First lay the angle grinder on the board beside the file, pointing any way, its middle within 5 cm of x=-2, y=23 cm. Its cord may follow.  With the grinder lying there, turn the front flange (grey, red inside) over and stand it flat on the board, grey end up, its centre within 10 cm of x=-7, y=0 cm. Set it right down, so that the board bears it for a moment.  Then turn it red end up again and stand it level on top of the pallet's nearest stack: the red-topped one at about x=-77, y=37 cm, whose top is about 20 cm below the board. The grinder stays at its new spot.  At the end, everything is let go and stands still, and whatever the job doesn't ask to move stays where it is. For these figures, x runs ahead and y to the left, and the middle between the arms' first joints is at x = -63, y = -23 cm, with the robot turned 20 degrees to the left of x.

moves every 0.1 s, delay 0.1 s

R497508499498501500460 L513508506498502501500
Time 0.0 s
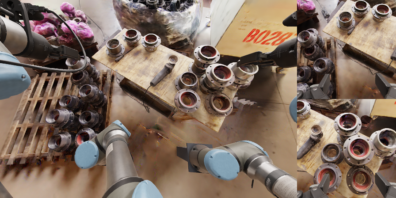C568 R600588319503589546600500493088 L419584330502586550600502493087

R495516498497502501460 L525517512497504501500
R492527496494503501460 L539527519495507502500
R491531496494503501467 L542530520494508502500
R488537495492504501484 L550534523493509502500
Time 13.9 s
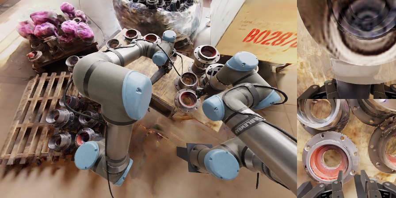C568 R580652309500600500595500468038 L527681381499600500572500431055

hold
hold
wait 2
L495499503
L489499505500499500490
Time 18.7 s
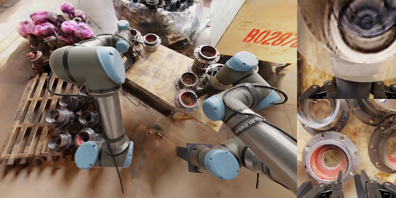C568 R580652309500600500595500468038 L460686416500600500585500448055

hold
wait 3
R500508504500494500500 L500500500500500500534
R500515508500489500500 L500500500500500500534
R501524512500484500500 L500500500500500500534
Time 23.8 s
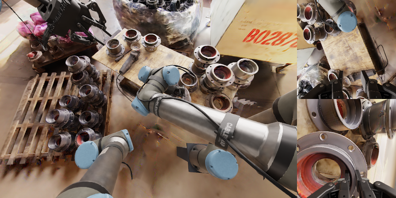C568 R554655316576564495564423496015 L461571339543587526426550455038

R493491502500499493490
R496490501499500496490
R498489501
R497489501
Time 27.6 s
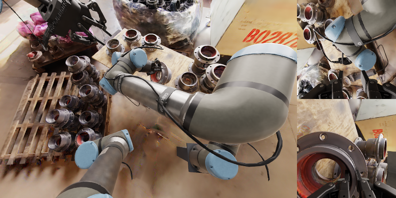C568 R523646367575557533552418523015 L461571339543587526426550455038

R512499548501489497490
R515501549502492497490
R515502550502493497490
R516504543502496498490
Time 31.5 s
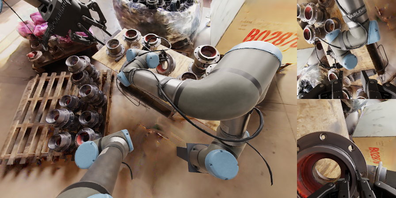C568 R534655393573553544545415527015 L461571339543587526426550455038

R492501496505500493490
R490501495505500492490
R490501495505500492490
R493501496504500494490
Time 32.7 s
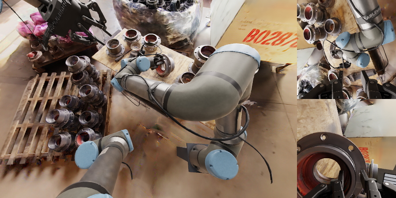C568 R527655389579539548533408520037 L461571339543587526426550455038

R490481493490500516500
R500481500486500523500
R506485502485500523500
R509486505485500524500
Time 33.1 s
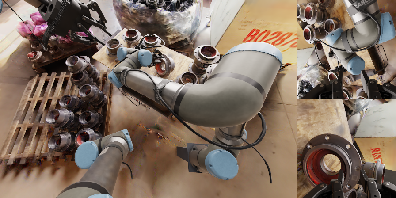C568 R523648387569559542551420531037 L461571339543587526426550455038

R508486504485500524500
R507484505486501524500
R508485504486500523500
R506487504489500518500
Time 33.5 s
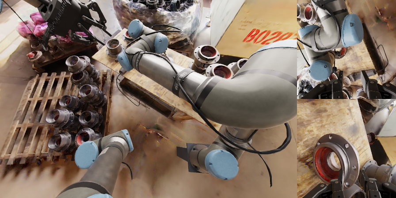C568 R526643388544586526574449544037 L461571339543587526426550455038

R505490503491500515500
R502494502496501507500
R503498500498500503500
R501499499
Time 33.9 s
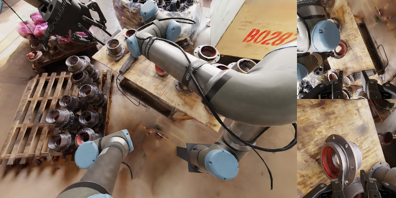C568 R527641389532593520579462548037 L461571339543587526426550455038

hold
hold
hold
R503501501496500506500
R506503503493500512500
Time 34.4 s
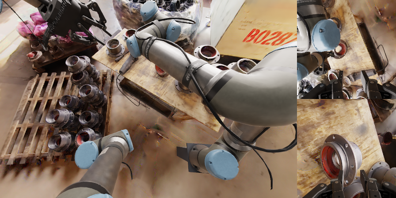C568 R528641389531593519580464549037 L461571339543587526426550455038

R509504506488500519500
R510506507486500522500
R511506508484500524500
R512507507485500525500
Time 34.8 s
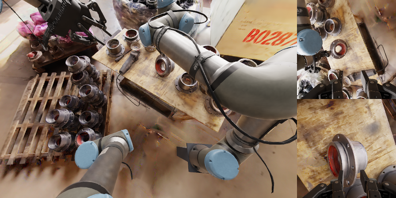C568 R531642391505600503585495552037 L461571339543587526426550455038

R512507507485500524500
R512507507485500524500
R509509506487500521500
R506512504489500517500
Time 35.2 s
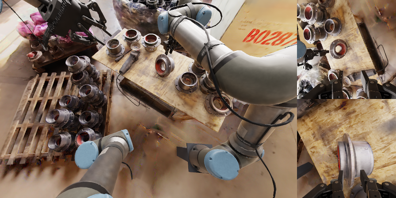C568 R535644393478597487583526550037 L461571339543587526426550455038

R499518499494499509500
R495521497497499504500
R493523495500500501488
R493521496500500501488
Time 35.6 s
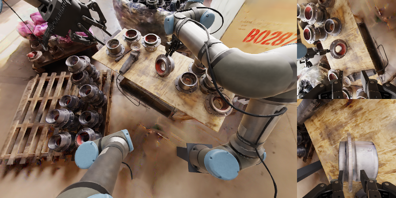C568 R535649393467592480578539548037 L461571339543587526426550455038

R495514497500500500476
R497506499500500500487
R499503500499500499488
R500503500
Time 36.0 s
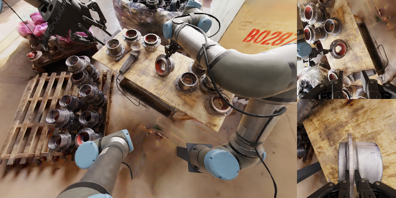C568 R533653392466592480578539548013 L461571339543587526426550455038

R501503500
R501503500
R500503500
R501503500
R501503500
R501503500
R499503499501500499500
R497503497502500497500
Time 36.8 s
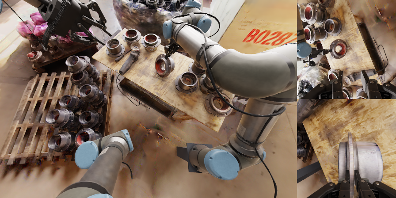C568 R533653392467592480579539548013 L461571339543587526426550455038

R492501494504500494500
R488497493505500491500
R483495490507500488500
R479494488509500486500
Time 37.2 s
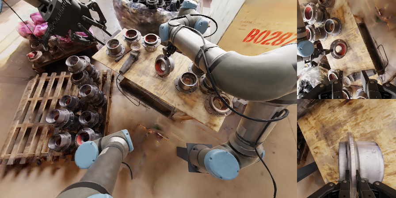C568 R530653390477596486582527550013 L461571339543587526426550455038

R476495485510499485500
R474497484511499484500
R474499484511500483500
R474500484511500483500
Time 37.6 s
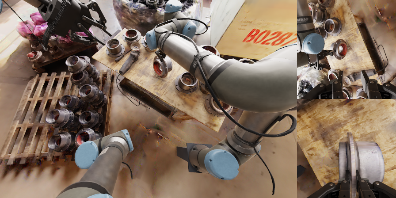C568 R521652384497600499585503552013 L461571339543587526426550455038

R475502485510500483500
R475503484510500483500
R475505485511500483500
R476506484511500483500
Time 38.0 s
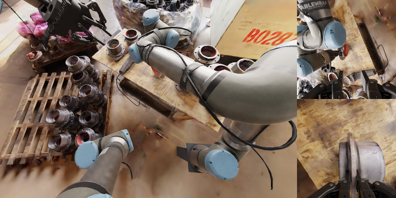C568 R512653379519598512583478551013 L461571339543587526426550455038

R477508485511500483500
R478510485510500482500
R478514486510500482500
R479516486511500482500
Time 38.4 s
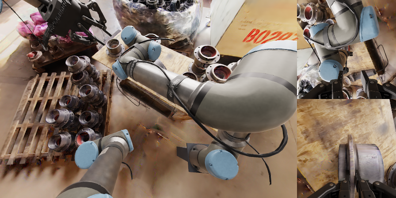C568 R505655374537590523577457547013 L461571339543587526426550455038

R480516488511500483500
R481518488511500482500
R482518489510500482500
R482518490511500482500
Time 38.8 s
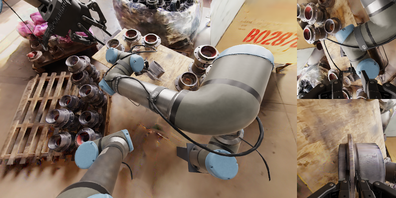C568 R496662369558574535563432539013 L461571339543587526426550455038

R484517491511500483500
R484517491511500483500
R485517491511500483500
R485518492511500482500
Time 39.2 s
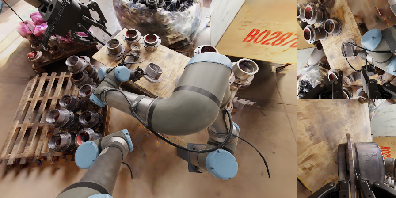C568 R492667366570557543548418530013 L461571339543587526426550455038

R486519493511499482500
R487520493511499482500
R489520494510499484500
R490520495510500484500
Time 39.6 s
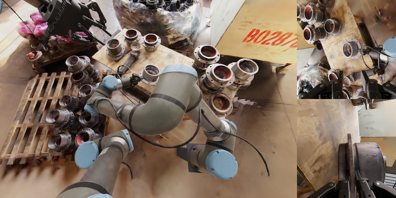C568 R486675363581530550526405516013 L461571339543587526426550455038

R492519496509500486500
R493517497509500487500
R495514498507500489500
R496513499506500490500
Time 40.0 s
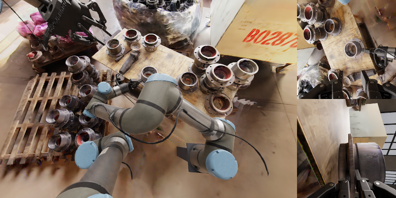C568 R484680362584513552511401507013 L461571339543587526426550455038

R497510498504500492500
R498508499504499494500
R498505499502499496500
R499504500502500497500
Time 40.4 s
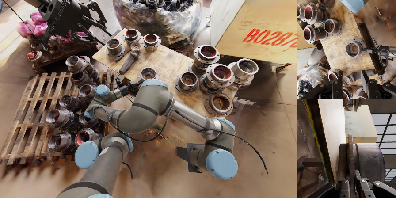C568 R483684361585502553502400501013 L461571339543587526426550455038

R499503500500500499507
R500503500500500499507
R500502500500500500506
hold
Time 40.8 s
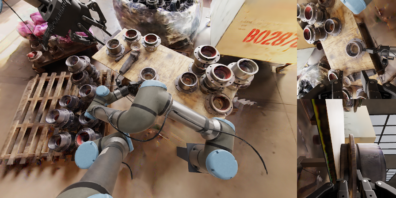C568 R483684361585500553500400500020 L461571339543587526426550455038

hold
hold
hold
hold
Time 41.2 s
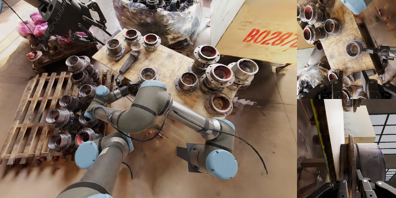C568 R483685361585500553500400500020 L461571339543587526426550455038

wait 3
R501497500499500501494
R501495500498500503494
R502490501496500506494
R503487502495500509500
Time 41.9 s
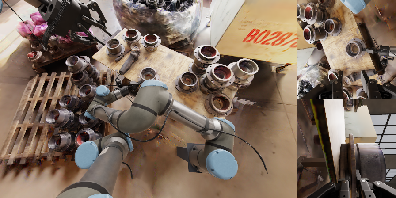C568 R483684361585503553502400501014 L461571339543587526426550455038

R505482503492500512500
R507478504491500514500
R509475506490500516500
R510475506490500517500
